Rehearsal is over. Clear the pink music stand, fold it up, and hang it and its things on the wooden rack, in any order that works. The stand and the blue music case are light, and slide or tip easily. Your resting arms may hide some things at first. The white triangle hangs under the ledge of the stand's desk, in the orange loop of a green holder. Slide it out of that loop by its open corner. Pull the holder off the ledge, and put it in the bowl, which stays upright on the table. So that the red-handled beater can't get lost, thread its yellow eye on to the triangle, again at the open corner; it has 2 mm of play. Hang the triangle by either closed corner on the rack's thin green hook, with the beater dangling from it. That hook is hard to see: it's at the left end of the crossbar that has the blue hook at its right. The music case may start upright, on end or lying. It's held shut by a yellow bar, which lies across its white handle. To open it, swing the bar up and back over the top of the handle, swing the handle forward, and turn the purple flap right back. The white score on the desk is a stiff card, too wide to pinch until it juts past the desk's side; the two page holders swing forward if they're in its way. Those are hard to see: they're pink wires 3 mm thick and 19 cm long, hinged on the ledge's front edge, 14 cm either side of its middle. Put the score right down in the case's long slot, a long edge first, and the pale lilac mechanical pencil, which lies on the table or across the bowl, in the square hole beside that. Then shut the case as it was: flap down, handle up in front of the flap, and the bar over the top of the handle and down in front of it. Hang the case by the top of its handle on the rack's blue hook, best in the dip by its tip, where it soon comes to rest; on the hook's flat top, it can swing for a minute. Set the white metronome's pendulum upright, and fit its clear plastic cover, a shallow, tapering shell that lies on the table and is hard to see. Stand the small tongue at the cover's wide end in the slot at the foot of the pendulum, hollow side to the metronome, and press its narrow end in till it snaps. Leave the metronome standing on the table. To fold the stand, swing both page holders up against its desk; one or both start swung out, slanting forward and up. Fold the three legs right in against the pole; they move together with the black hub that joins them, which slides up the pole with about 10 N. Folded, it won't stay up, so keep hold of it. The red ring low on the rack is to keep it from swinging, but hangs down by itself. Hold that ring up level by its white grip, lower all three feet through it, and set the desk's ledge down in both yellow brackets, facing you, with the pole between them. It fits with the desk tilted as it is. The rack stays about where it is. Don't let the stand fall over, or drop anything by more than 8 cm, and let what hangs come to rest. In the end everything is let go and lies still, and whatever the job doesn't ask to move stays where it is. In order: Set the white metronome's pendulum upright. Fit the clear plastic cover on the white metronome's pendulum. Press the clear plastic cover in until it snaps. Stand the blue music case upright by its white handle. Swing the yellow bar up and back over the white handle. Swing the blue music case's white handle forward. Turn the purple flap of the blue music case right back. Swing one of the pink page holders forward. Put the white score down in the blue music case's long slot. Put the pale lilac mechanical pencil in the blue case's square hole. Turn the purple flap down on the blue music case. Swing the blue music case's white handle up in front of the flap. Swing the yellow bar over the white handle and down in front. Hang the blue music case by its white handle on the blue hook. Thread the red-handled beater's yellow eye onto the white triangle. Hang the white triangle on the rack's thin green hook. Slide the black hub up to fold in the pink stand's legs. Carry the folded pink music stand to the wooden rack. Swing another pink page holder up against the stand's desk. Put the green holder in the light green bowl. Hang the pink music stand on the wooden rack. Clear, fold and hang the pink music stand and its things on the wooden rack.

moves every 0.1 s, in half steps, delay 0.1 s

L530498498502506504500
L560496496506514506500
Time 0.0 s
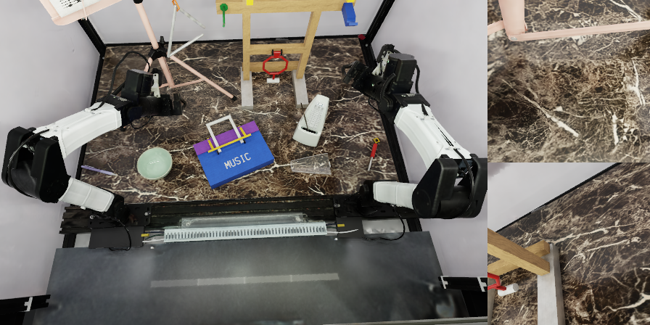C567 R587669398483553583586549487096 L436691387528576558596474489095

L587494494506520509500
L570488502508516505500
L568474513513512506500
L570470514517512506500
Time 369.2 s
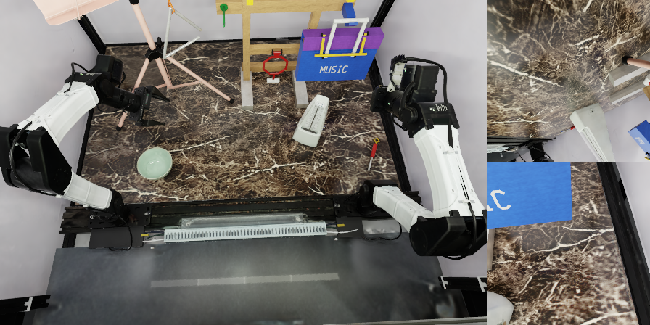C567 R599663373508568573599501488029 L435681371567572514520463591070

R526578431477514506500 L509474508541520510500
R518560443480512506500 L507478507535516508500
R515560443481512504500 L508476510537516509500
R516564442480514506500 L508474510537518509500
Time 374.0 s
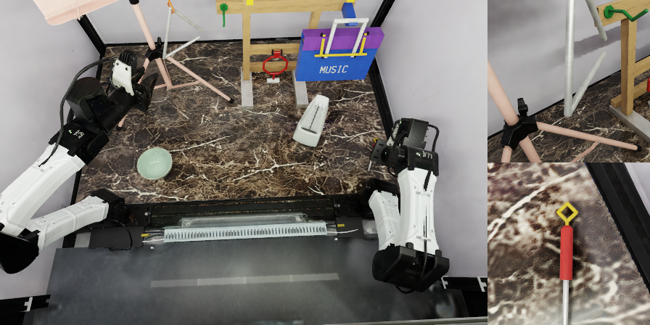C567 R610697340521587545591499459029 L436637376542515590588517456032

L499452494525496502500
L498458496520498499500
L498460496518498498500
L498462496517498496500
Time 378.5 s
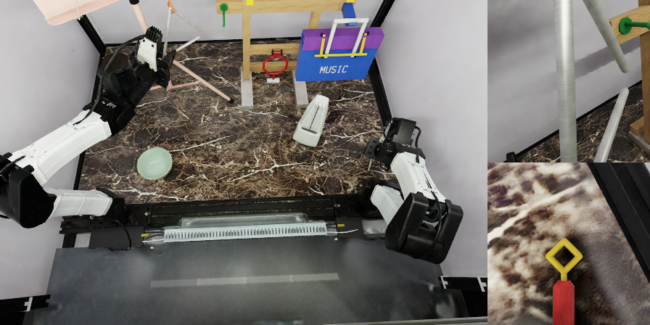C567 R614714351522586546591500458029 L447637396539510591588524460032

R499508502 L504452505513500491500
R498506499 L502454504513500491500
R498508496 L502456504512500493500
R496508495 L502456504512500493500
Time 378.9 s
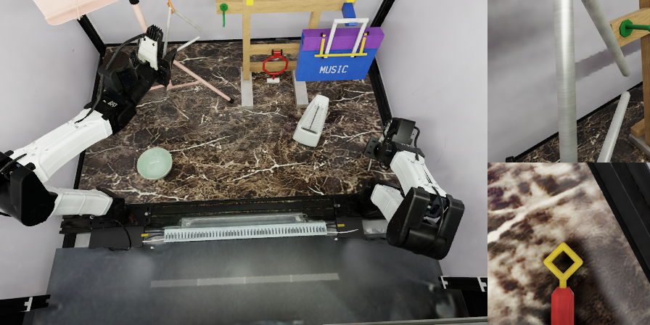C567 R615715352522586546591500458029 L447636397539509591588523460032

R496508495 L502460501510500495500
R498504496 L500472500508500495500
L501488498
hold
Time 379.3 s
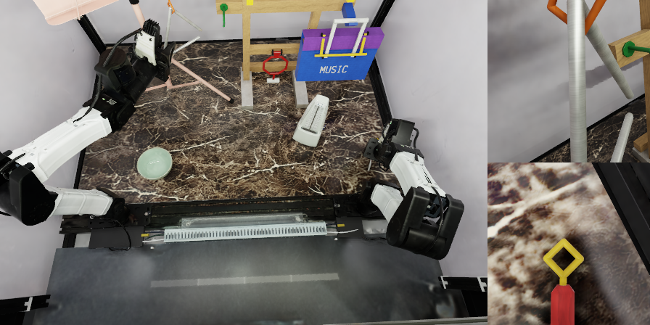C567 R615716352521586546591500458029 L447631397540503592589523461032

hold
hold
hold
R498502499498500499470 L501502498500500500468
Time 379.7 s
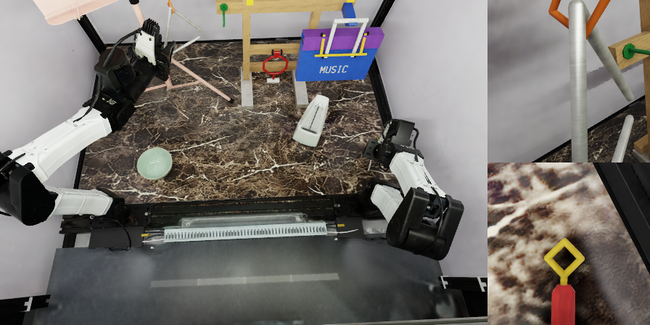C567 R614716352521586546591500459029 L447631397540503592589523461032

R498502499498500499470 L501502498500500500468
R499502497498500499483 L501502498500500500483
R501502498498500499488 L501502498500500500493
R501502498498500499488 L500502500500500500493
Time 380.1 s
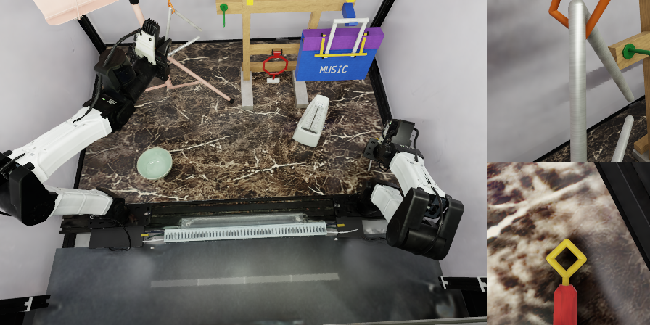C567 R614716352521586546591500459012 L447631397540503592589523461008

R499502497498500499488 L500502500500500500493
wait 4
L502494501503502492493
L502486504507502485493
L499478502510502480493
L497478498511502479493
L490482493512502477493
L485480490515502476493
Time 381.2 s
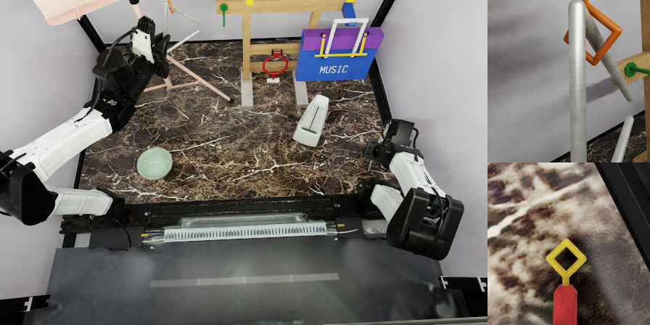C567 R614716352521586546591499459012 L447628397539495592591518462008

L479474489516502475493
L472466484517502473493
L469460482518502476493
L466458478516502479493
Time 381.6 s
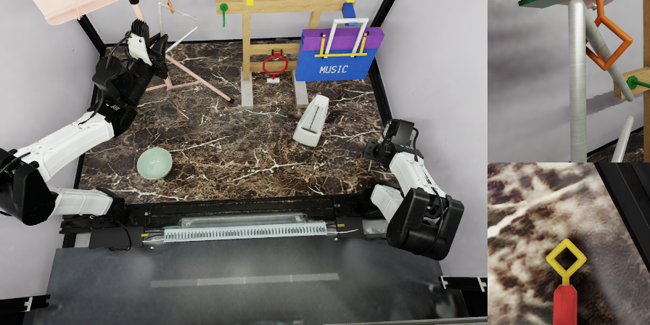C567 R614716352521586546591499459012 L445627396539486591592510462008

L466458478513500484493
L469464478509500489493
L472470477506502494493
L473480480
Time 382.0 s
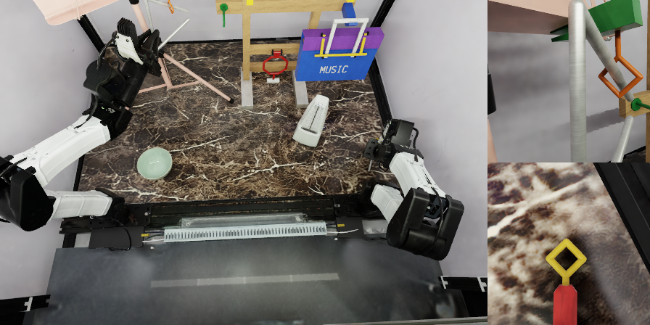C567 R614716352521586546591499459012 L441621394537478590593505463008

L473486483
L474492485
L477498488
L479502489493500503493
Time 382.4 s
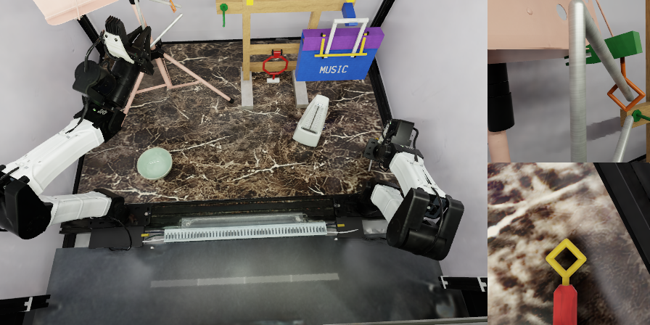C567 R614716352521586546591499459012 L438616391537475589593505463008

L480502490493500503493
L480502490493502503493
L479500489494502501493
L477502488494502501493
